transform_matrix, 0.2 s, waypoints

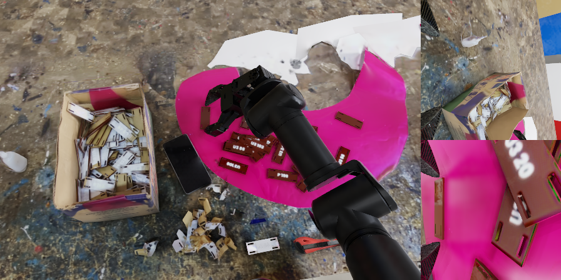R 594 -50 -4, 11 65 -75, -99 16 -1, 89. L 264 449 241, 75 -29 -59, -35 -94 2, 95. Camera 153 -17 757, 43 -6 -90, -14 -99 0
right matrix: -0.117 -0.987 0.111 0.594 -0.745 0.161 0.647 -0.050 -0.656 -0.006 -0.755 -0.004; gripper: 0.089
left matrix: 0.557 -0.347 0.754 0.264 -0.193 -0.938 -0.289 0.449 0.808 0.015 -0.589 0.241; gripper: 0.095

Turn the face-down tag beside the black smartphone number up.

right matrix: -0.119 -0.987 0.111 0.594 -0.746 0.162 0.646 -0.051 -0.655 -0.006 -0.756 -0.004; gripper: 0.071
